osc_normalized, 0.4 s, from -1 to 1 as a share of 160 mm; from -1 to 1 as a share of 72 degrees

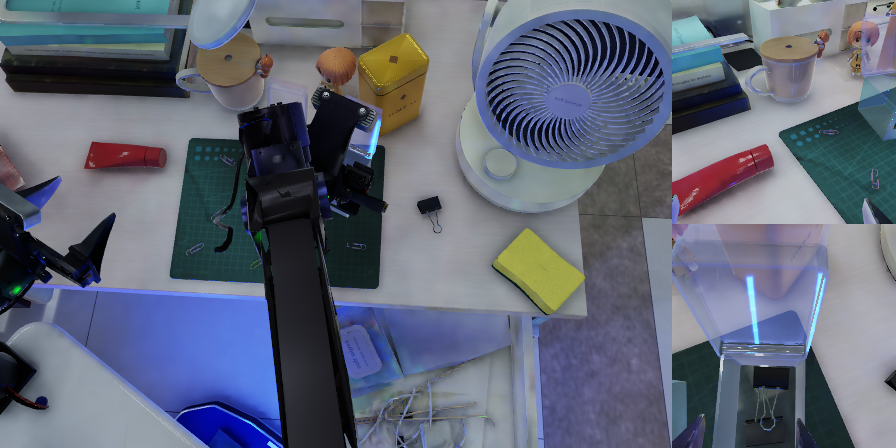R 459 85 93, 61 10 -79, 12 -99 -3, 42. L 233 312 115, 97 6 -24, 5 -100 -2, 88. Camera 219 -117 735, 26 23 -94, 57 -82 -5

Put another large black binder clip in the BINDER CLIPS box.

[-0.106, -0.156, 0.036, -0.189, 0.093, 0.361, 0.04, 0.000, 0.000, 0.000, 0.000, 0.000, 0.000, -1.00]
